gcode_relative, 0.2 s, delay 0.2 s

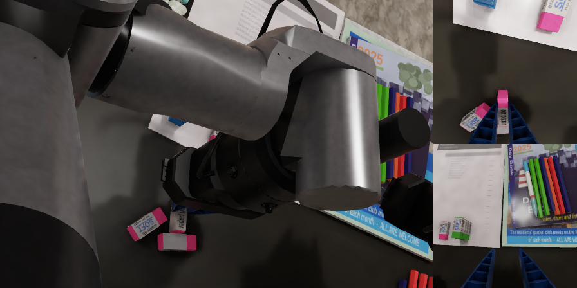R 371 -192 127, 50 9 -86, 5 -100 -7, 30. L 298 -7 22, -1 -1 -100, 22 -98 1, 11. Camera 34 275 708, 43 -36 -83, 25 -83 49

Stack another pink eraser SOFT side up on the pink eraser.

T1 G91 G1 X0.1 Y19.1 Z6.5 A11.2 B6.4 C-3.4 S52.2
T2 G91 G1 X4.7 Y-2.8 Z23.5 A-2.0 B-6.6 C2.0 S4.5
